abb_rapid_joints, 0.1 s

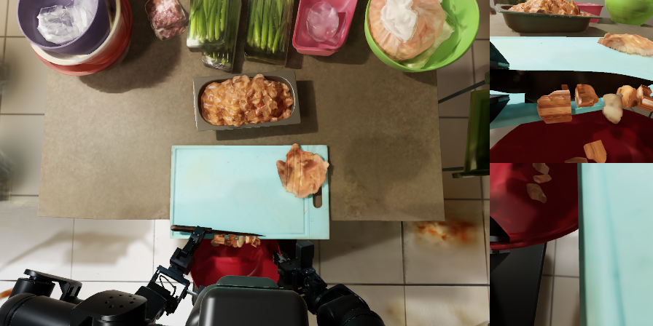R joints 67 -20 7 -147 -33 53 -8, 57 -105 -69, 28 43 -85, 15 -90 -41, 5. L joints -3 72 -113 -153 -56 72 24, 138 156 40, 79 -37 -50, -51 7 -86, 27. Camera 294 16 930, 8 1 -100, 6 -100 -1
T_ROB_R: MoveAbsJ [66.6,-20.0,6.7,-146.7,-33.2,52.7,-7.7], vmax, fine, tool0;
T_ROB_R: g_MoveTo 5.4;
T_ROB_L: MoveAbsJ [-2.7,71.9,-113.2,-152.9,-56.0,72.3,23.9], vmax, fine, tool0;
T_ROB_L: g_MoveTo 26.8;

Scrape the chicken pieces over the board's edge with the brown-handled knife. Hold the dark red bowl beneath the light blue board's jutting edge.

T_ROB_R: g_MoveTo 0.0;
T_ROB_L: MoveAbsJ [-1.3,71.4,-114.3,-152.5,-57.0,73.0,24.7], vmax, fine, tool0;
T_ROB_L: g_MoveTo 0.0;
